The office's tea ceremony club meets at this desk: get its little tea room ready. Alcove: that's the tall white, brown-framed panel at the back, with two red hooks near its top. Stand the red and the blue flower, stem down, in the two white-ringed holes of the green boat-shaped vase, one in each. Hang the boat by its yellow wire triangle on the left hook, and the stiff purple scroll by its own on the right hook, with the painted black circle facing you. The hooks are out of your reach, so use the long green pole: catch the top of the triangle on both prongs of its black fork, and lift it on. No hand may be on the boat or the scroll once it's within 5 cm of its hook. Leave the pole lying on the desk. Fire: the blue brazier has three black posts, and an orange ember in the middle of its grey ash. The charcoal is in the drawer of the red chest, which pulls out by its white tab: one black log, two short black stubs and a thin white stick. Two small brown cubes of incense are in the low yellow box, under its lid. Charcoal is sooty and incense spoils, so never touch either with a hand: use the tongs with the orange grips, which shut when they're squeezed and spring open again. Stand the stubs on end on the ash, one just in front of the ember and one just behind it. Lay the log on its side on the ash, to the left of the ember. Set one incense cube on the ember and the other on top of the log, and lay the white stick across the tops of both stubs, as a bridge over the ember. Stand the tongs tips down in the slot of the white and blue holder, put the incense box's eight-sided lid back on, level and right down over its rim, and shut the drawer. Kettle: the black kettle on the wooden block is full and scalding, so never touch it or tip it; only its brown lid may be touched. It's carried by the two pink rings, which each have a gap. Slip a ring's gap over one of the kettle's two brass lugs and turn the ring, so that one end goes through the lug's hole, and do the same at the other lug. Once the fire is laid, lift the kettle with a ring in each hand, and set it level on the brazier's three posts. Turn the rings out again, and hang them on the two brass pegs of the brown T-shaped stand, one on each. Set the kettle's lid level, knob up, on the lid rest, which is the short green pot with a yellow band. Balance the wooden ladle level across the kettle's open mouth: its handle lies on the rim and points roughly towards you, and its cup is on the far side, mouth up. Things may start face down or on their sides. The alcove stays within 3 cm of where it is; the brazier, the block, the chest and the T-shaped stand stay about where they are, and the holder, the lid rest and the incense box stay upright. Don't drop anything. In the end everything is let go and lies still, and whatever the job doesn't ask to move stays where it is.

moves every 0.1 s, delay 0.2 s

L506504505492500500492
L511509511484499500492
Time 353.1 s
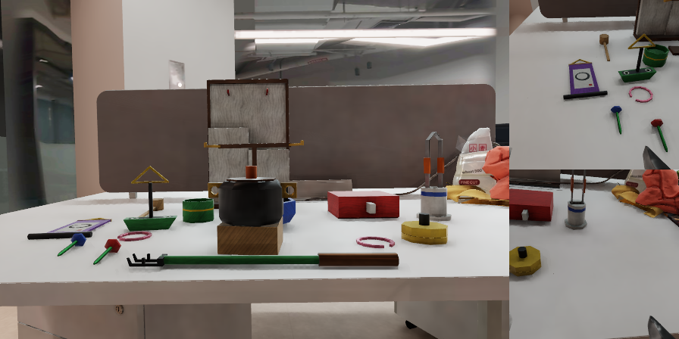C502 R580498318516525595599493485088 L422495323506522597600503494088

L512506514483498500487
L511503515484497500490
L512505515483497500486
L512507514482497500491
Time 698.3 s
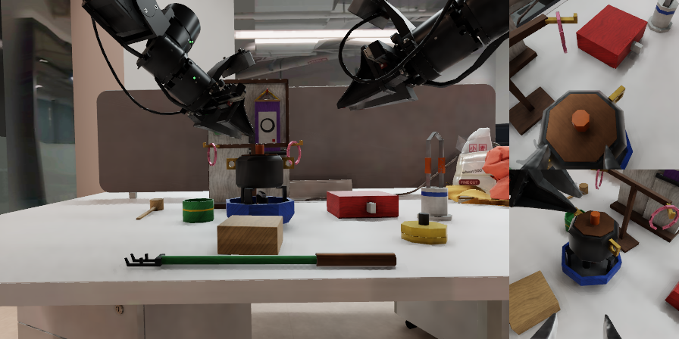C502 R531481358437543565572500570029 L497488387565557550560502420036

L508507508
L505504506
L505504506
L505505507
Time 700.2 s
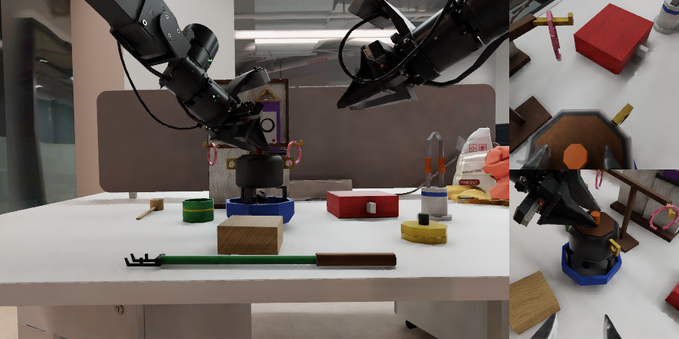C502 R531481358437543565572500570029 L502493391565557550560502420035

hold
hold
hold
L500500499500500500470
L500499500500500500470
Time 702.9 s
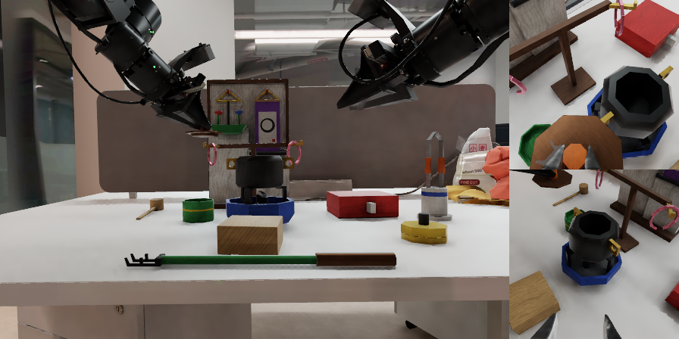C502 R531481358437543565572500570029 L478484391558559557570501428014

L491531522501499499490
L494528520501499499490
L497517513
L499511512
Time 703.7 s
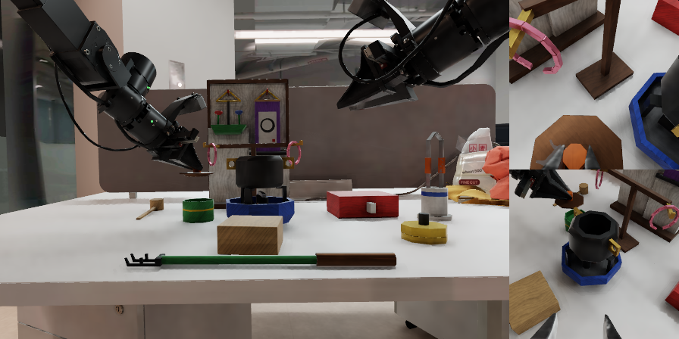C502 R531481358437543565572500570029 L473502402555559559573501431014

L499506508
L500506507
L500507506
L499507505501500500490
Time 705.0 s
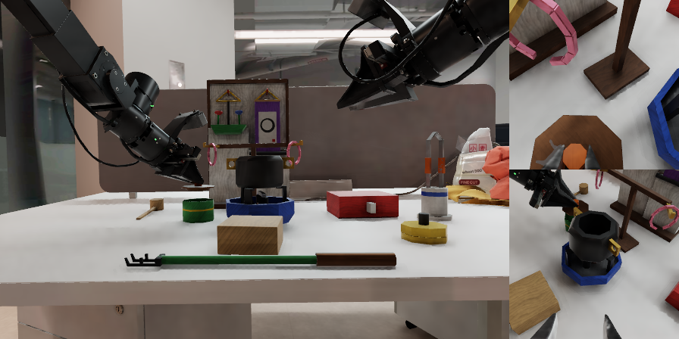C502 R531481358437543565572500570029 L472508406555559560573501432014

hold
hold
L501503500
L501506500
L500509500500500499490
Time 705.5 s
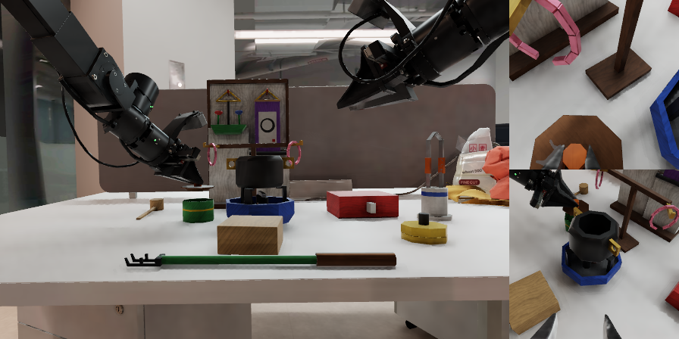C502 R531481358437543565572500570029 L472508407555558560573502432014

L500510499
L500508499
L501506499
L501507498
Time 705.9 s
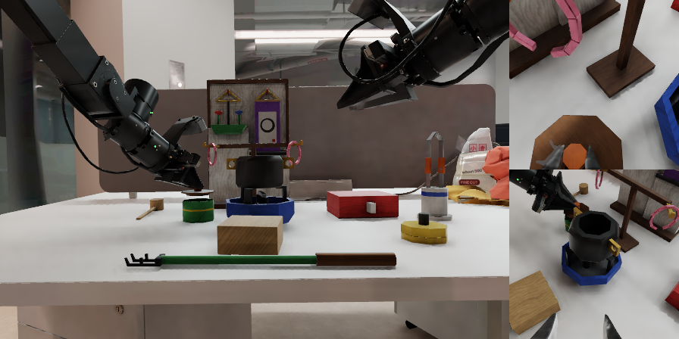C502 R531481358437543565572500570029 L472511407555558561573502432014

L501506498
L501507498
L501508498
L501507498
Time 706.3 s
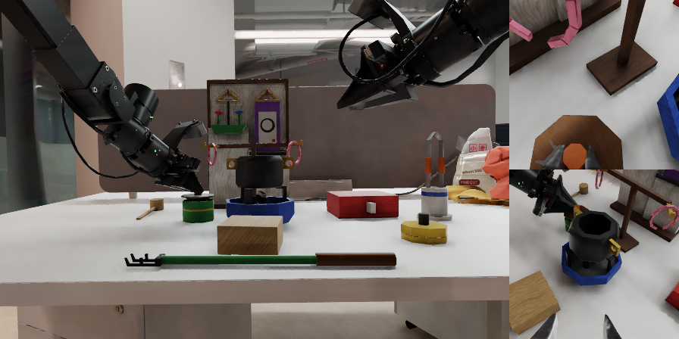C502 R531481358437543565572500570029 L472513407555557561573502432014

L501505498
L501501499
hold
L501501498
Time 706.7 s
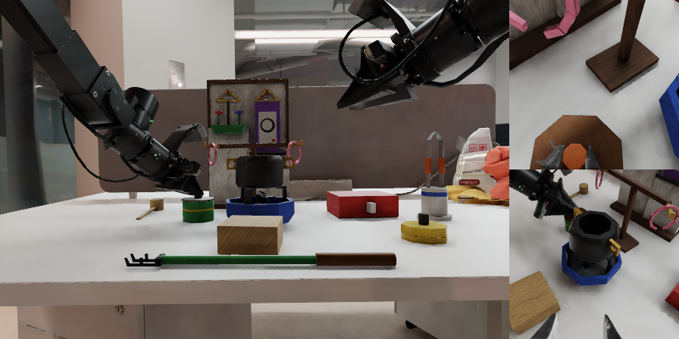C502 R531481358437543565572500570029 L472514407555558561573502432014

L501501498
hold
L500501499499500499519
L500501499499500499519
L500501499500500500515
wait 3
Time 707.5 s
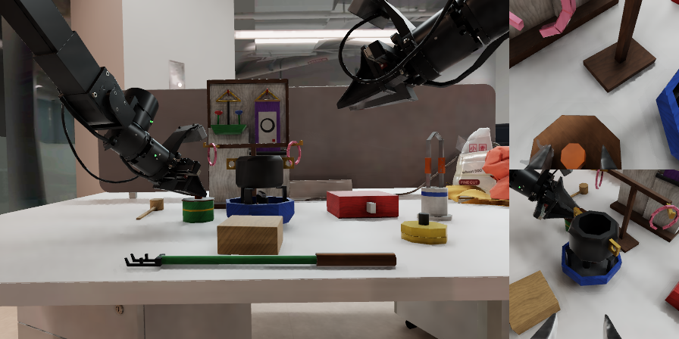C502 R531481358437543565572500570029 L472515407556557560573501432032

hold
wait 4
L492491493
L484483486
L478472499500493499505
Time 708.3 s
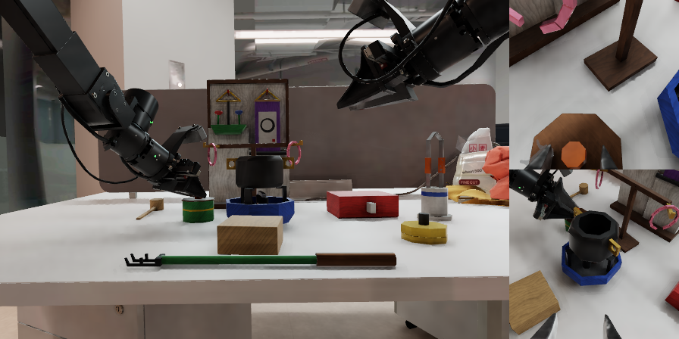C502 R531481358437543565572500570029 L472515406555558560573501432032

L475468514501487499505
L474478523499482499508
L475485525499481499506
L474495526499480499508
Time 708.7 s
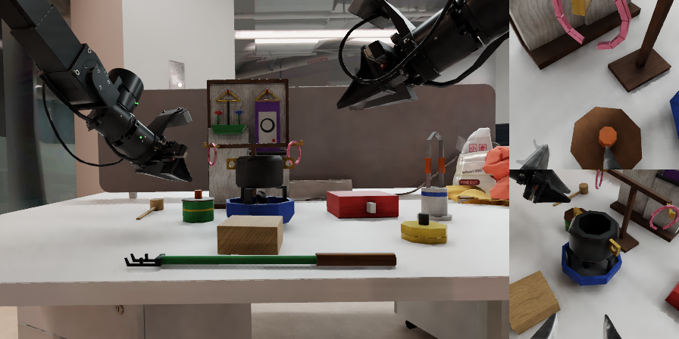C502 R531481358437543565572500570029 L464506408548557567580502440037

L473505525497480500506
L473512526497480499507
L474514526498480499500
L475519525499480499500
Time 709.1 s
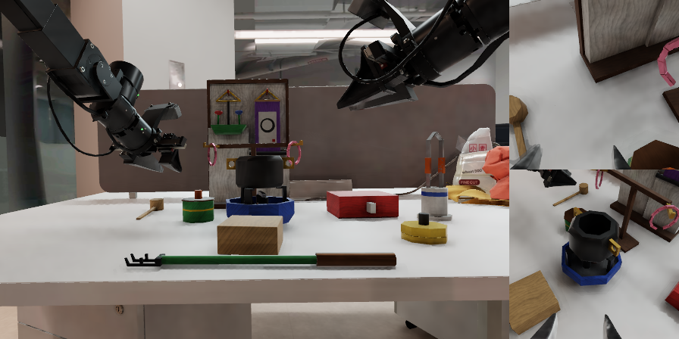C502 R531481358437543565572500570029 L454503418531557577592502462047

L477520522499482500500
L482516517500486500500
L486514513500490499500
L489513511500492499500
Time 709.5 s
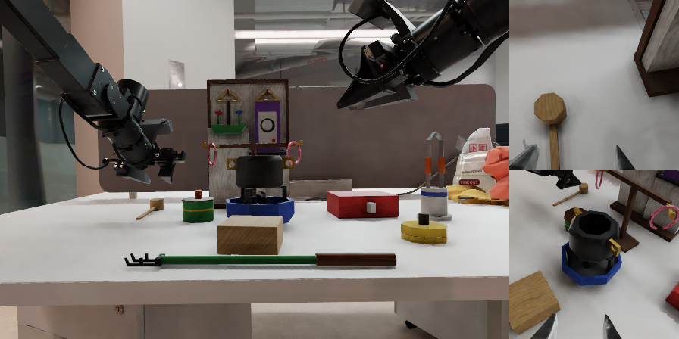C502 R531481358437543565572500570029 L446510427512557581599502484050

L491512509500494499500
L492510508500494500500
L494507507501495500500
L494507505501496500500
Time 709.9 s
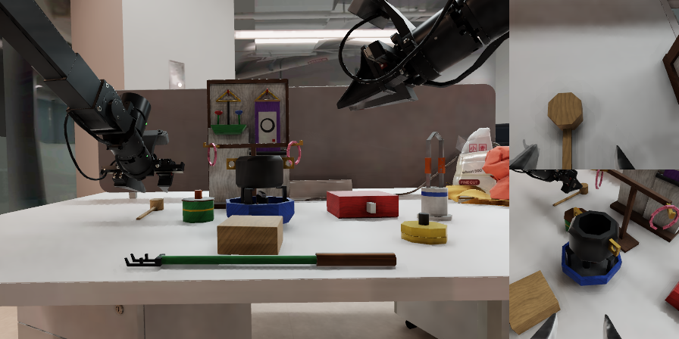C502 R531481358437543565572500570029 L443515430506558581600501493050

L495506505500497500500
L495505505500497500500
L495506504500496500500
L495507503500497500500
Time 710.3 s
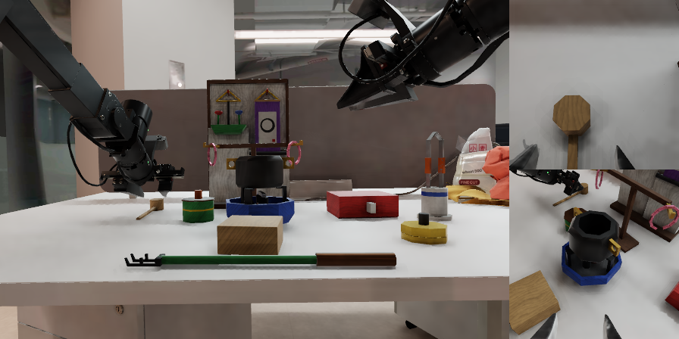C502 R531481358437543565572500570029 L441517432502557582600501497050

L497505502
L498501502
L498498502
L498499502
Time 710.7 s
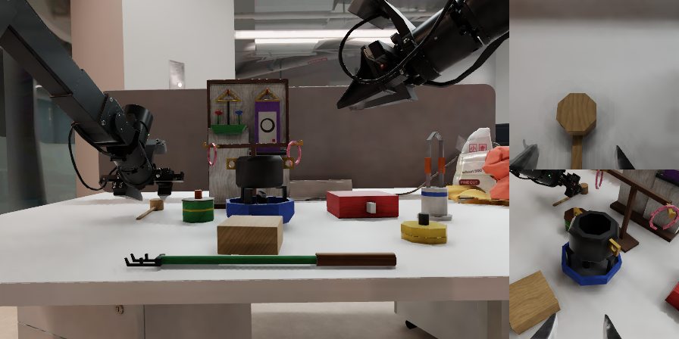C502 R531481358437543565572500570029 L440519433500557582600501499050

hold
hold
hold
hold
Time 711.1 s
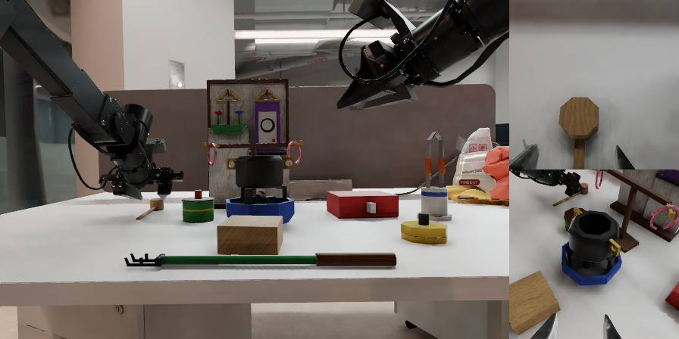C502 R531481358437543565572500570029 L440519433500557582600501499050

hold
L500505506
L500508511
L499511511
L499511508
L500508506
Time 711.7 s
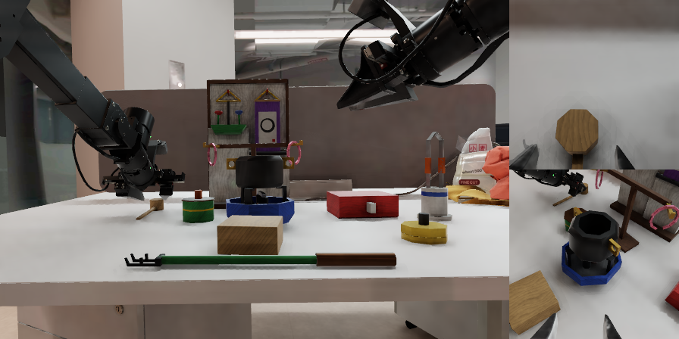C502 R531481358437543565572500570029 L440520437500556583600501500050

L501505504
L501505503
L501506504
L500506505
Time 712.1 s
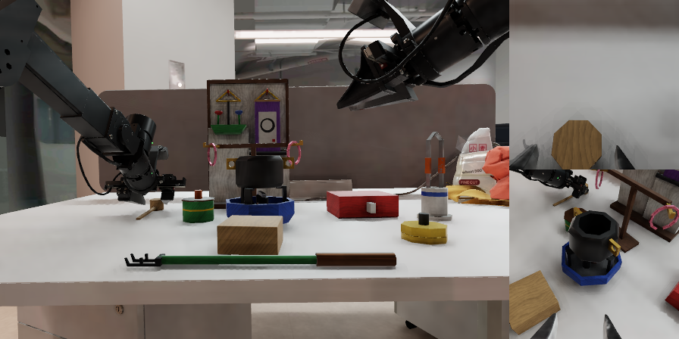C502 R531481358437543565572500570029 L440522440499556583600501500050

L500507504
L501505501
L501503499
hold
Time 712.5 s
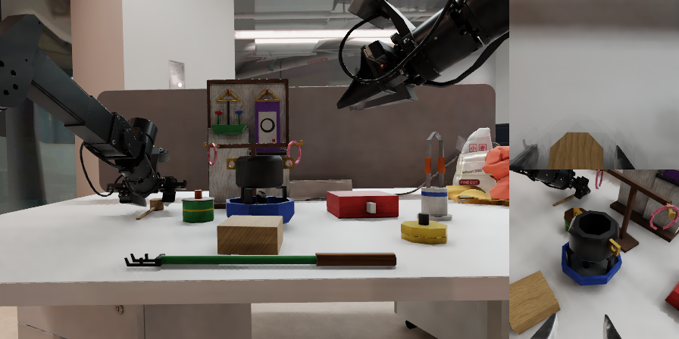C502 R531481358437543565572500570029 L440524442499556583600501500050

hold
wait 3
L502500500
L501499500499500500470
L501500500500500500470
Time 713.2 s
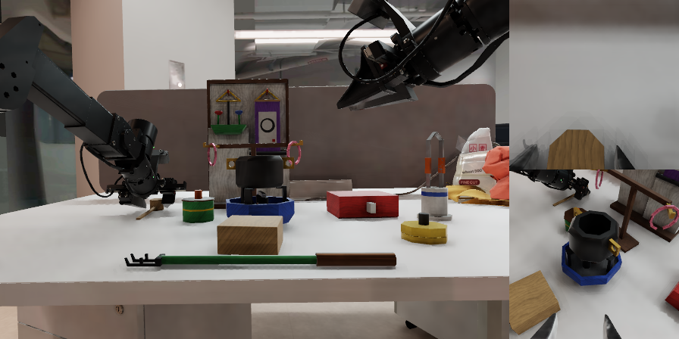C502 R531481358437543565572500570029 L440525442499557582600501500050

L501501500500500500483
L501502500500500500491
L501502499499500500491
L501501499499500500491
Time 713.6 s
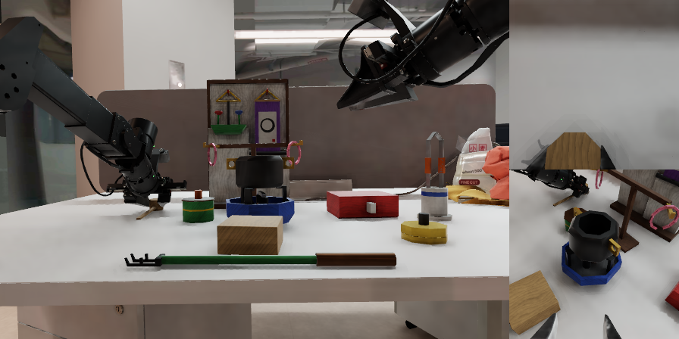C502 R531481358437543565572500570029 L440524442499557582600501500030

hold
hold
hold
hold
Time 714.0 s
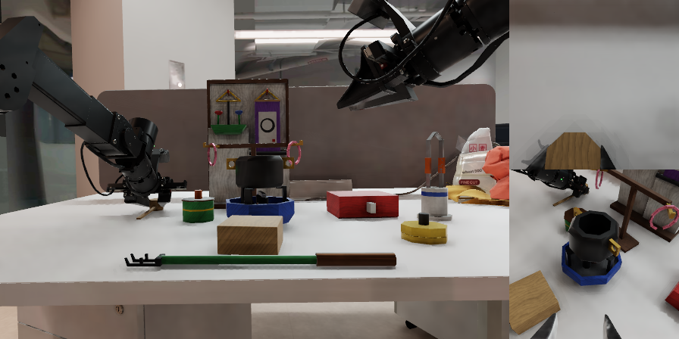C502 R531481358437543565572500570029 L440524442499557582600501500030

R498493494495505502500 L500492496
R495486488491511505500 L500484493
R494481485488514507500 L501472487500500498490
R495481486487516507500 L502461484502499496490
R498489492491511505500 L502463492504499496490
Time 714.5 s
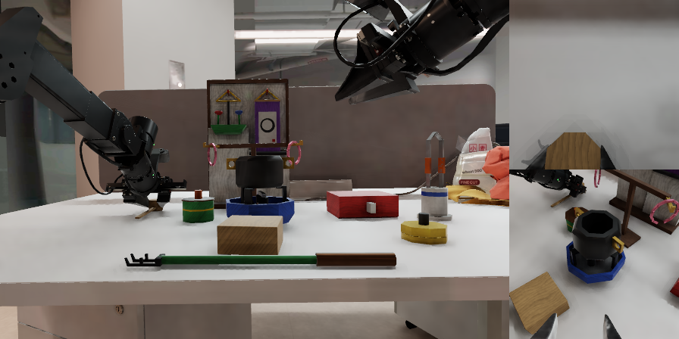C502 R529478355440545566576507564029 L440524439499560580600501500030

R499489491491511505500 L508468489504499490490
R498487489489513506500 L513476478502498484490
R497487491492510505500 L511478484502498486490
R498487491491511505500 L513471487504498484490
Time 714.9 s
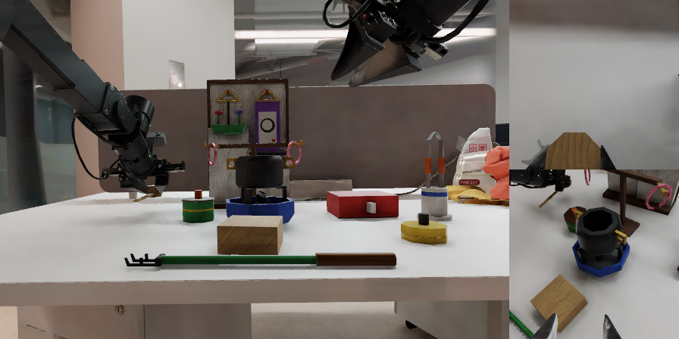C502 R528473350447550569584520551029 L442515432503561580600493501030

R497486487488514505500 L514473480503498481490
R496480485488516506500 L518472477502497478490
R497482484487517507500 L520470479503497477490
R497484484486517507500 L521471479503497476490
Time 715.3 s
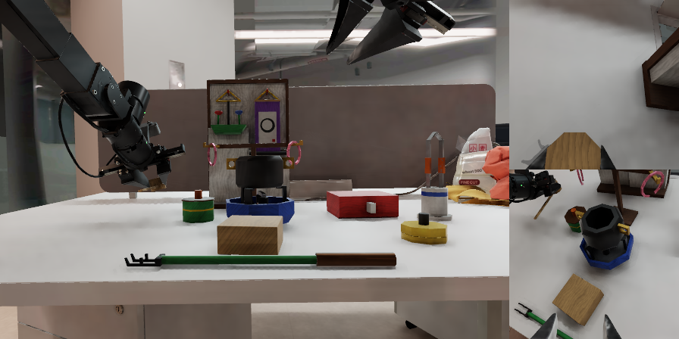C502 R525467346453555570588531535029 L447510423513560579596473505030

R497484484486517507500 L520473479503497476490
R497485484486517507500 L520473480503497476490
R498486484486517506500 L521472480503497476490
R498485484486517506500 L521473480502497476490
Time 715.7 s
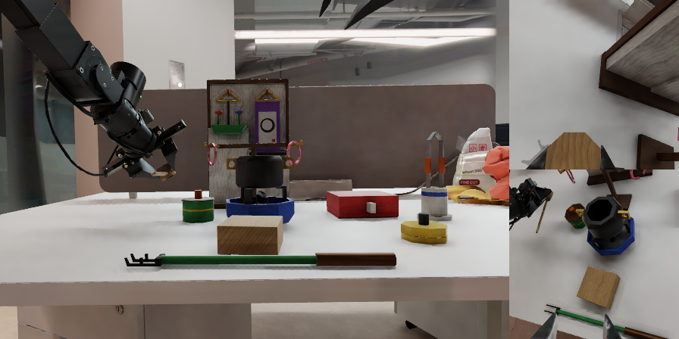C502 R522459340461562569590543512029 L455503414526555579585447509030

R498485484486517506500 L521474481502497477490
R501493489490512504500 L521474481502498477490
R503501495495507501500 L521474481502498476490
R503502500499503499500 L521475482502497476490
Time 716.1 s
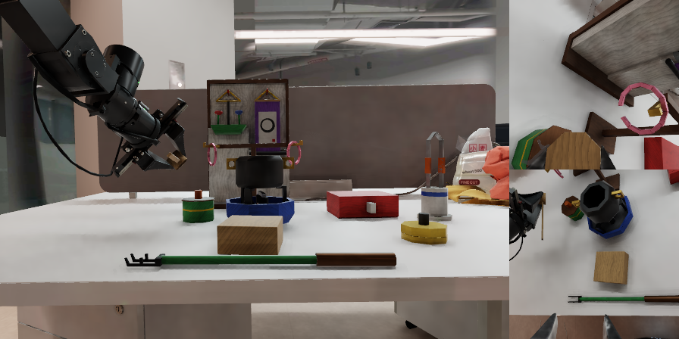C502 R520452334468569565586550489029 L463498405537547580566426513030

R502500501 L521475483502497476490
R502499501 L521475483502497476490
R502499501 L521475483502497476490
L521476483502497476490
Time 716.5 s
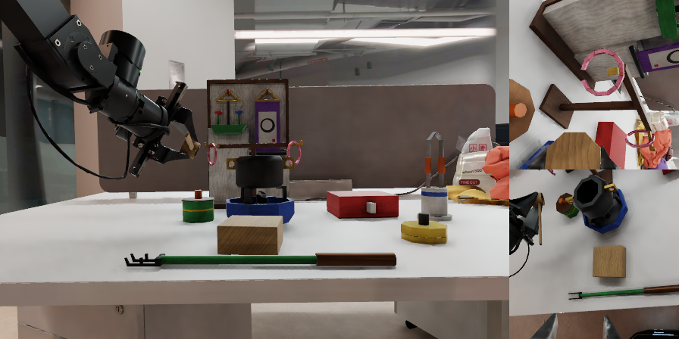C502 R520453333470571564585550485029 L471493397545537581543411517030

L520476483502496476490
L519476484502496476490
L519476485502496476490
L519476486502496476490
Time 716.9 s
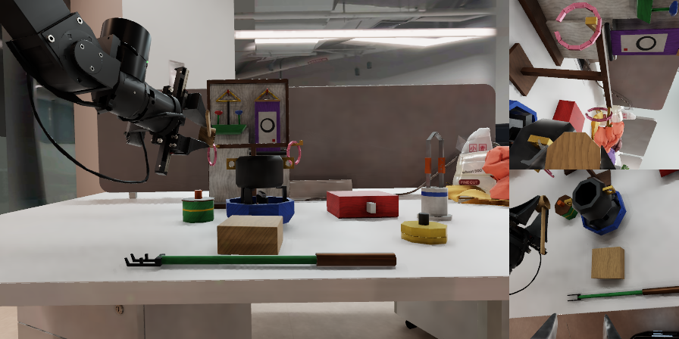C502 R521453333470571564585550484029 L480488389551525582516403520030

L519477486502496476490
L519477486502496476490
L519479486502496475490
L519482486501496476490
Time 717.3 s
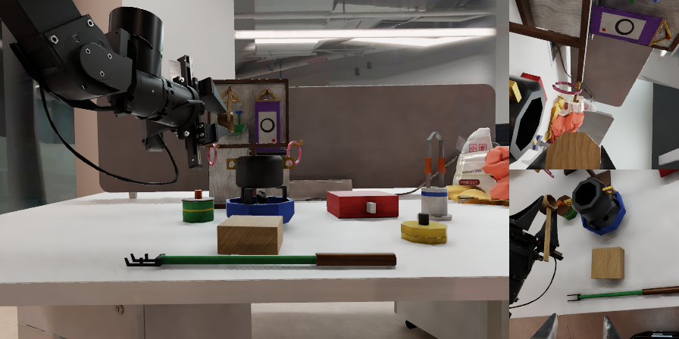C502 R521453333471571564585550484029 L489483383553511584488403521030

L519484487500496476490
L519484487501496476490
L518484488501497476490
L519484489501497475490
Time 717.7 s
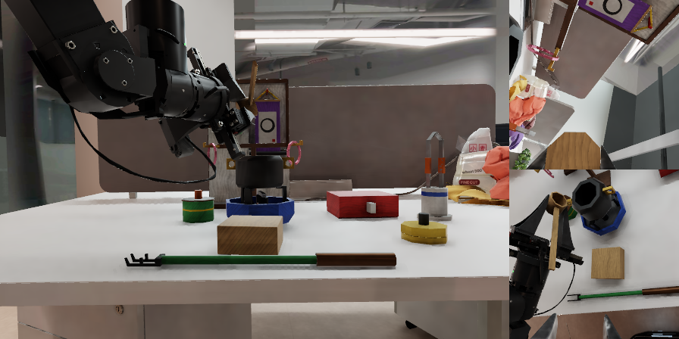C502 R521453333471571564585550484029 L498478377550497587460410520030

L519483490501496475490
L510487493501497483490
L507488495501497485490
L508489497501497485490
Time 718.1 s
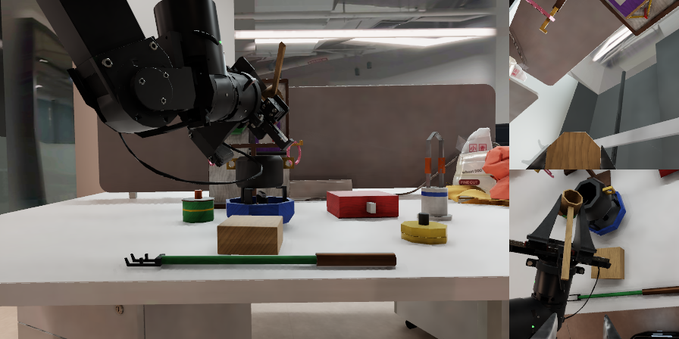C502 R521453333471571564585550484029 L508476372545486588438424520030

L511491495501498485490
L507492496501499490490
L503492498501498491490
L503492499501498491490
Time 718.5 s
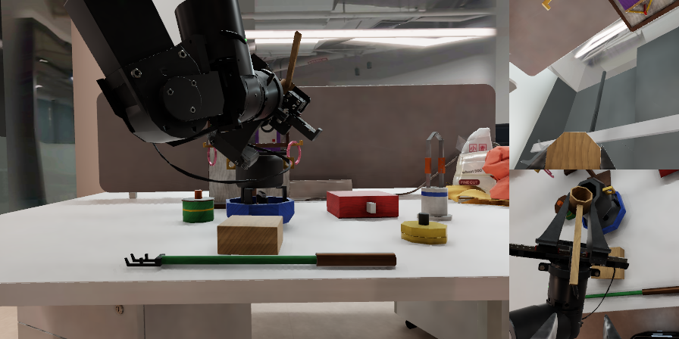C502 R521453333471571564585550484029 L512474371540480589426435519030

L505493498501499491490
L505493498501499491490
L504493498501499491490
L504494497501499492490
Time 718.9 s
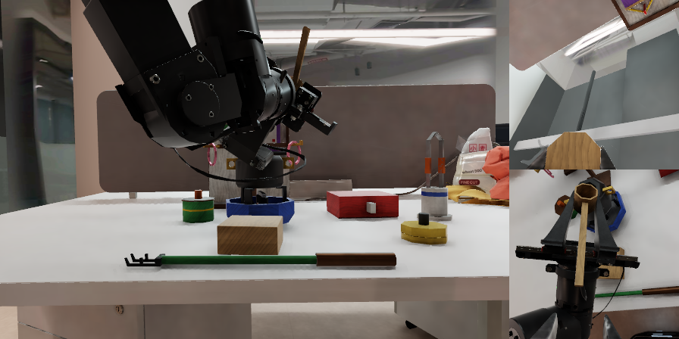C502 R521453333471571564585550484029 L515473370537477590421442517030

L503494498501499493490
L500494499501499495490
L498494500501499497490
L497495500
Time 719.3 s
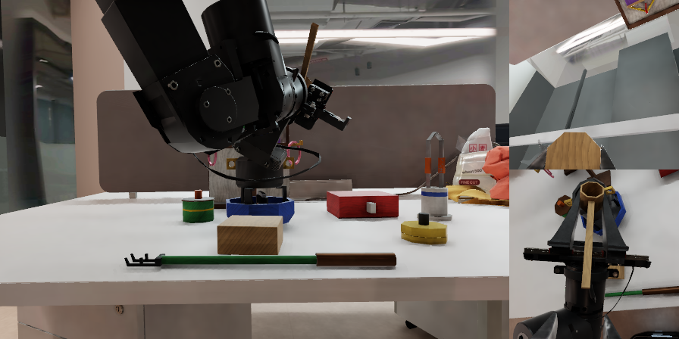C502 R521453333471571564585550484029 L517473369534475591417447517030

L498495500
L498495500
L498495500
L498496500
L498497500
